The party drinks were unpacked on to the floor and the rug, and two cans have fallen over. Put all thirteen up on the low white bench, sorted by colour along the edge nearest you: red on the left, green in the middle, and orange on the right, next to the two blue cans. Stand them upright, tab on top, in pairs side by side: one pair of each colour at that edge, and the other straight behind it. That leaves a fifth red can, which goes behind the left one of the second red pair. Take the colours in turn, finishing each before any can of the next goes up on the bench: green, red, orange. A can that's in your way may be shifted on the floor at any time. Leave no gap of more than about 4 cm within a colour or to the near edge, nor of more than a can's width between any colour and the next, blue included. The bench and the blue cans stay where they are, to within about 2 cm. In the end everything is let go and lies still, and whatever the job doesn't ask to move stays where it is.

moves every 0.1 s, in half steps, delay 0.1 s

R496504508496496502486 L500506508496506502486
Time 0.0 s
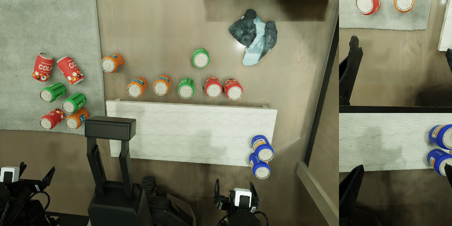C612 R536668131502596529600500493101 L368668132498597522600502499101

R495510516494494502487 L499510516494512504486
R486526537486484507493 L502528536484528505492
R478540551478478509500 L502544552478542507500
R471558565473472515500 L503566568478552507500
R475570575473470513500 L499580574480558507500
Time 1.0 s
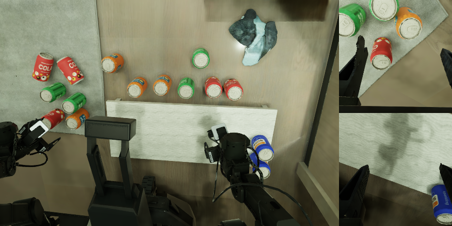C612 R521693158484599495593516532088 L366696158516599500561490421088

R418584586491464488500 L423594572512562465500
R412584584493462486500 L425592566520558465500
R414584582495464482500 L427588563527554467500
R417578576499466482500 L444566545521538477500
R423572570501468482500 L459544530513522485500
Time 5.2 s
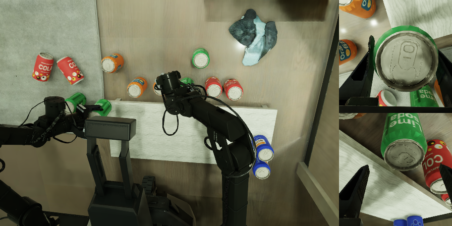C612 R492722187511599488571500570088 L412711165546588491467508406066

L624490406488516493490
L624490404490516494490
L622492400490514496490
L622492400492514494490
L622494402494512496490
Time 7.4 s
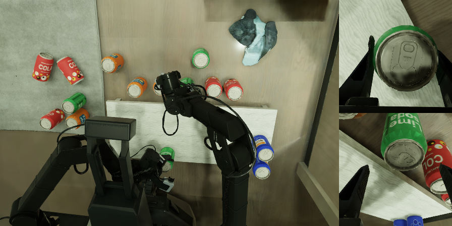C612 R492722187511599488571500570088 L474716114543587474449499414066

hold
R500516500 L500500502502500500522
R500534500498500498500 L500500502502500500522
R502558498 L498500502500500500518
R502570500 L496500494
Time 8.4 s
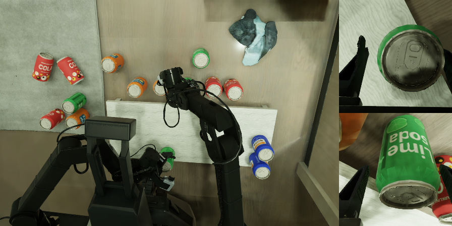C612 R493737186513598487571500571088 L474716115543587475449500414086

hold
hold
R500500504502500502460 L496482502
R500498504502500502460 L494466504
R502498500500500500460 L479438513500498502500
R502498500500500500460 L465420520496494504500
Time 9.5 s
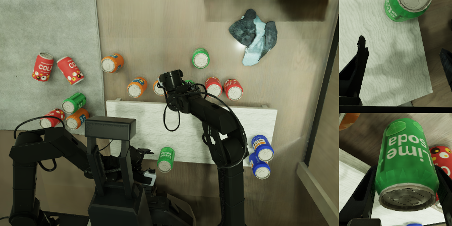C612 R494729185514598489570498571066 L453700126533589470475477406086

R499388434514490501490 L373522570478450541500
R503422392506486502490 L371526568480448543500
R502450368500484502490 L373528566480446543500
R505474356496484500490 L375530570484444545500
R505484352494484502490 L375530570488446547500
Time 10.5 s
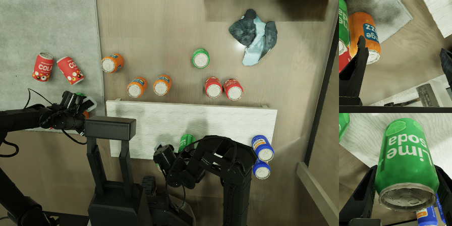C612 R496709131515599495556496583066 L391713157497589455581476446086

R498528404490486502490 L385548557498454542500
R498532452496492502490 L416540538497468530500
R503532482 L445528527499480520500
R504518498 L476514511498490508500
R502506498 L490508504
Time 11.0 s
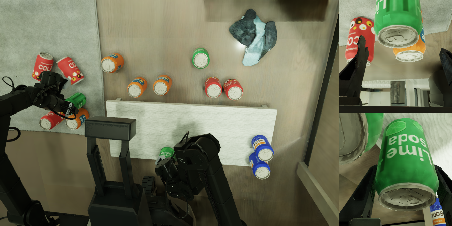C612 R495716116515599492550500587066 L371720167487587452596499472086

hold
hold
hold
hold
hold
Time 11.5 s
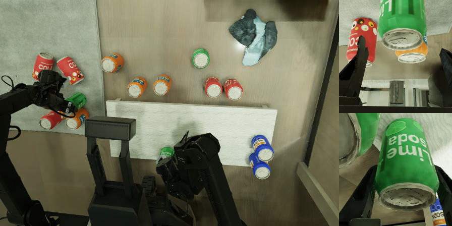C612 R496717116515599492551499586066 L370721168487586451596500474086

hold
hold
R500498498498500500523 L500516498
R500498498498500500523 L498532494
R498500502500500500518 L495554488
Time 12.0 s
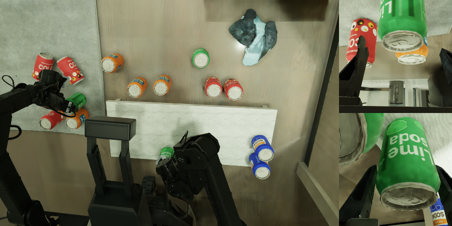C612 R496717115515598491550500587069 L370722168487586451597500474086

R498500506 L493566486
L495558488
L496542490
L500520498
L500506502
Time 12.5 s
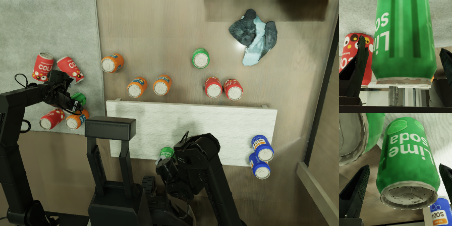C612 R496716115515598491550500587087 L369735164487586450597499474086

L500500504
hold
hold
hold
hold
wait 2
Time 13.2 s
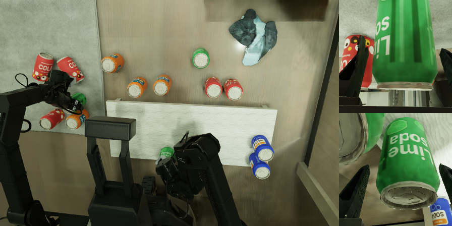C612 R496716115515598491550500587087 L369736164487586451597500474086

hold
hold
R498486498 L500500502500500500460
R498472498 L500500502502500500460
R494452502 L500500500500500500460
R494440506 L502500502500500500460
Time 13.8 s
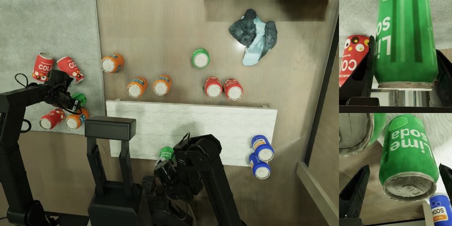C612 R495714115515598491550500586087 L369736165487586451597500474066

R491436522500500506500 L500482500500500500460
R490438537500498508500 L498464498500500500460
R496456580500502510500 L521438511504496502490
R497474614498504510500 L543424520506492502490
R507498642502512508500 L587418510504486498490
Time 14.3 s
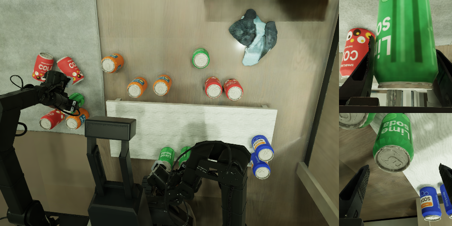C612 R495699125511599489548504588087 L371729166487587453597501477066

R513514648502510506500 L612418491502480498490
R521526649502510504500 L631430468496478494490
R521532651504508506500 L632438458494478492490
R523534649508506506500 L634454454494478492490
R525536647510506506500 L638464452494480492490
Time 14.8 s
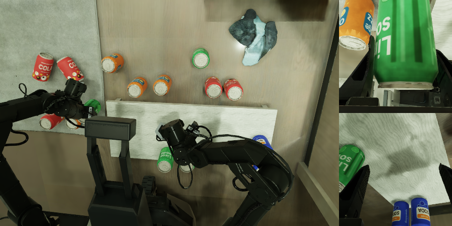C612 R496703156503599489551508586087 L396714164496588453600502496066

R527538645510504508500 L640476450496480494490
R529542647512502509500 L644484447496478494490
R528546641512500509500 L644490445496478494490
R528550641514500507500 L644492445496478496490
R526552633516500507500 L644494447498476498490
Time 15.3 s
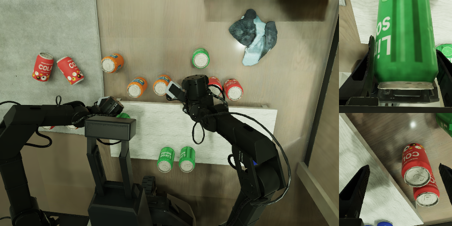C612 R502712194491600499551506586087 L432709152509587451598501522066

R526554625516500509500 L644496447500476496490
R520544587512500505500 L644500445500476496490
R517534557508500502500 L644504443500474496490
R507518522 L620514448500478496490
R504510506 L594522456500484496490
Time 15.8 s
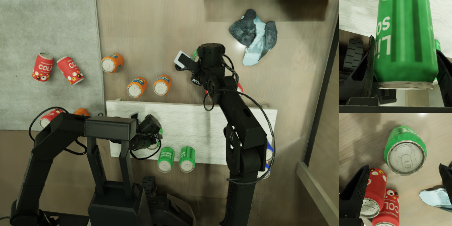C612 R506721217485598509551500586087 L465711139521587455590501544066

R504506498 L549528476500492498490
R502506498 L522528493
R502506498 L504514502
R502506496 L504502502
R502506496 L504500502
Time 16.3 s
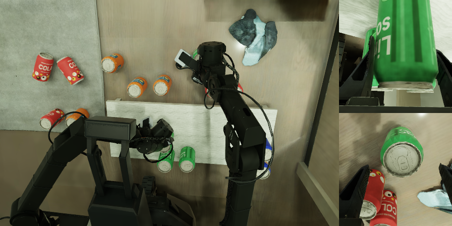C612 R506721218485598509551500586087 L473717135523587456587501548066

L504500500
L504500500
L504500502
L504500502
hold
hold
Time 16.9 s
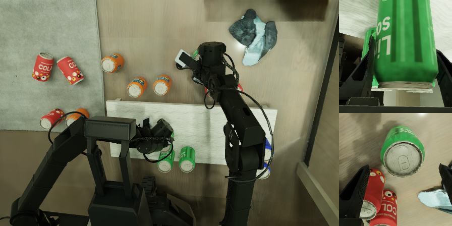C612 R506722217485598509550500586087 L474717135524587456587501549066

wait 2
R498516500 L500500500500500500523
R496532500 L500500500500500500523
R496554500 L500500498500500500519
R496566502 L498498496
R498558504 L498498496
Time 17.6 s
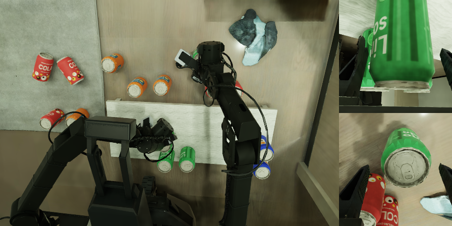C612 R505728217485598508550501587087 L474717136525587457587500550087

R498542502
R498518504
R500504506
R500498506
R500496506
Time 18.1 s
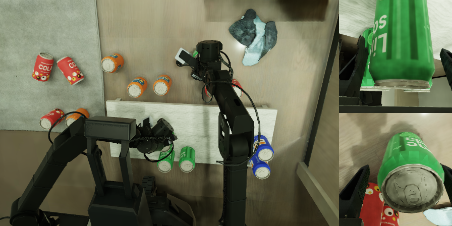C612 R505737216485599508550501587087 L474717136525587457587500550087

R500496504
R500496504
R500498504
hold
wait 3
R500500500500500500460 L498482504
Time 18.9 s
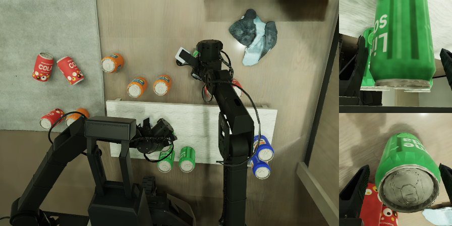C612 R505737217485599508550500587087 L474717136525587457587500550087

R500498500500500502460 L496466508
R500498500500500502460 L487440525
R500498500500500500460 L476424537
R500480502500502500460 L447438561500500500500
R502462502500502500460 L421460576500502502500
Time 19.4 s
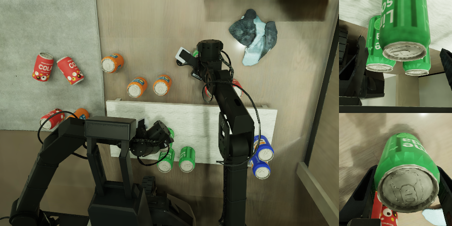C612 R505737217485598509550500587066 L472707138524586456587501549087

R491432482500488502490 L394496587500502506500
R476406465502476506490 L382518587500500508500
R461404430502460510490 L378534584500500510500
R457420400502448510490 L378538580500500510500
R462438372498444506490 L380542580502498510500
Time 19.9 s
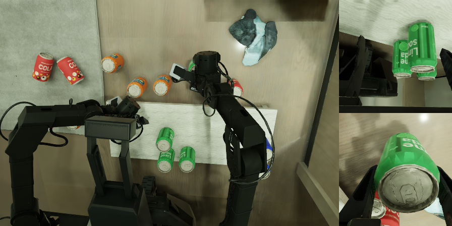C612 R501721207482598506530500595066 L445705159520587455589504546087

R469448357498442504490 L378542580502496510500
R479456355500442502490 L378544580504496508500
R487460356500442500490 L378544580508496508500
R493470354500442498490 L375546578508494510500
R495478350500440500490 L375544578508494510500
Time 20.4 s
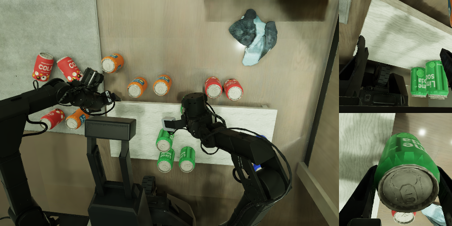C612 R497712173483598496477500597066 L417716176516589457589507546087

R497488346498440500490 L373546578512496509500
R499494346496440498490 L373546578514496507500
R494510374498450500490 L373546572514494505500
R489522398496460504490 L371548570514494505500
R492530448498480502490 L373544566516496505500
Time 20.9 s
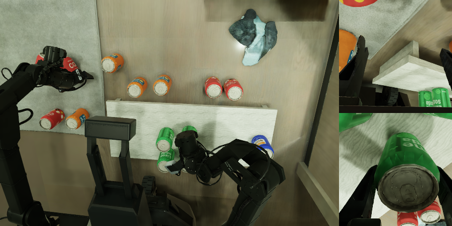C612 R496711141488599489434500575066 L387726194515593466587504549087

R497534480 L379542566518498505500
R500522498 L410530546514498503500
R500508498 L437520531510498504500
L471510515
L488504511
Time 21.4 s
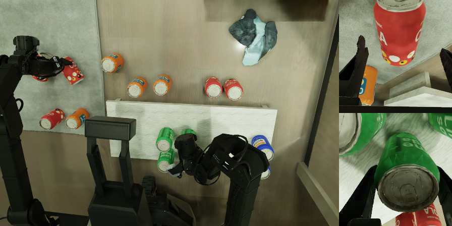C612 R496716137488599488430500571066 L367734205513596476586501551087

L496500502
hold
hold
L496500502
hold
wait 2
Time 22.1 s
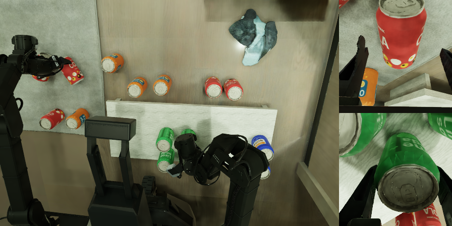C612 R495716137488598488429500571066 L365734206513596477586501551087

hold
R500500500500500500523 L500516498
R500500500500500500523 L502532496
R502500500500500500518 L504556490
L503572484
L505562486
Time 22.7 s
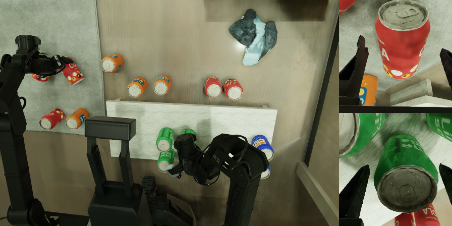C612 R495716137487598488429500571087 L365739206513597478586500551087

L504544490
L504520498
L502506504
L502500502
hold
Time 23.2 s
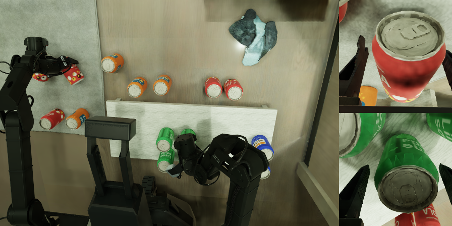C612 R495716137487598488429500571087 L365749203513596477586500551087

hold
hold
hold
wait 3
R500482502 L502500500500500500460
R500466502 L502500498500500498460
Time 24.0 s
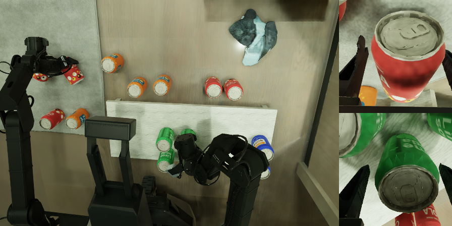C612 R495716137487598488429500571087 L365749203513596477586500551081

R504436510 L502498500502500498460
R509416514500502502500 L500498498500500500460
R524426537500508508500 L498482500500500502460
R537448554496512510500 L498466502500500502460
R556484578494520506500 L514440489503514488490
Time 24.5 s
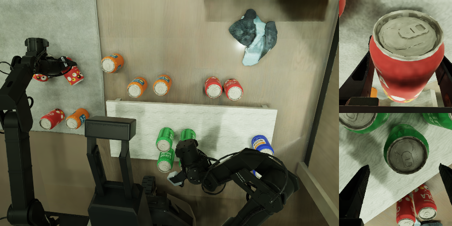C612 R499701139484598485431500572087 L366748202513596477586501551066

R564508589494524506500 L529420481509528476490
R572528595494526502500 L548418454512542461490
R576536591492524500500 L559428431516552451490
R580544592492524502500 L568440407520554445490
R582550590492524504500 L570446401522554445490
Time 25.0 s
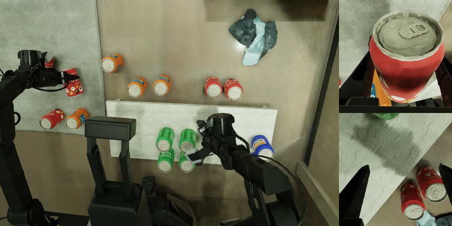C612 R513704159472594482446500584087 L376733193535592480593468515066

R590556594492526506500 L573448399525554445490
R594558596494528510500 L575450398527552443490
R596560592497528512500 L579450394531550443490
R592558584497526512500 L577452392531550445490
R569546559498520508500 L577454388533550444490
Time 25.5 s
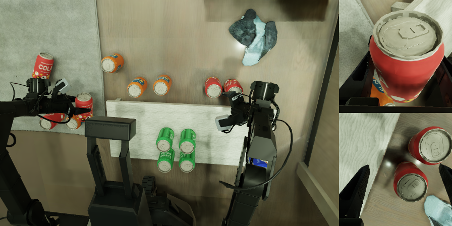C612 R532717181455588484467500594087 L394722169565573478561433458066

R548532540500512504500 L575458390535548442490
R521514517498506502500 L573464387537546444490
R506506510 L573466385537546444490
L573470383539544444490
L571474387543544444490
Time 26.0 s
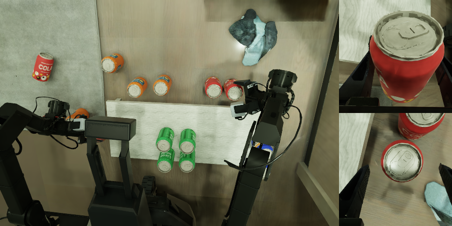C612 R540722188452587487474499596087 L411715142581548467499444417066

L569480387545542444490
L567488389548542446490
L554502409540534454490
L543510426530526463490
L522522461515512479490
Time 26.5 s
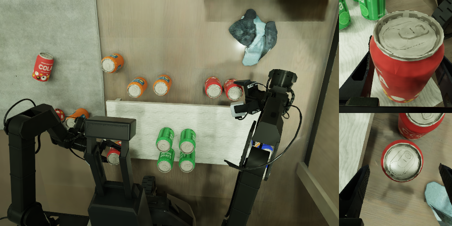C612 R540722188452587487474500597087 L425714118583530453452494412066

L511526487500502494490
L504514502
hold
hold
hold
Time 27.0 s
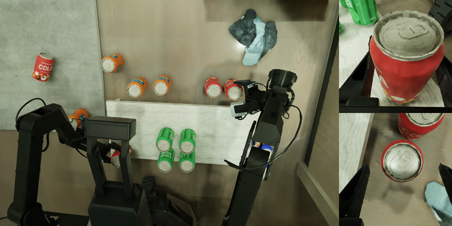C612 R540722188452587487474500597087 L427718115583527451449500414066

R498514498 L500498502500498498523
R496530498 L500498502500498498523
R490554494 L500500500500498498519
R486568495
R488558495
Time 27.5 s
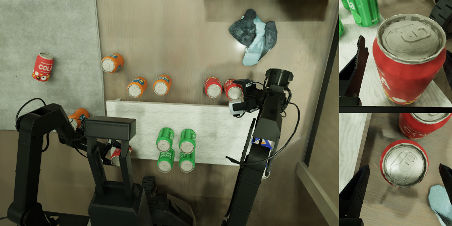C612 R539729187452587487475500597087 L428717115584525452450500413087

R492542498
R496520502
R496506504
hold
hold
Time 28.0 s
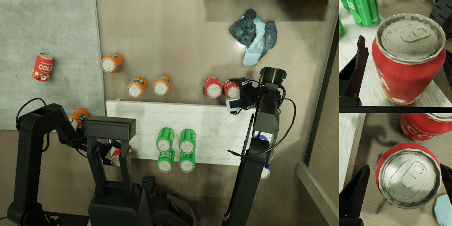C612 R538736186451586487475501597087 L428717115584525452450500413087

hold
R498500502500500500460 L488486507
R498498502500500500460 L477472513502502500500
R498498502502500500460 L451454532496500508500
R500498502500500500460 L432444553493494514500
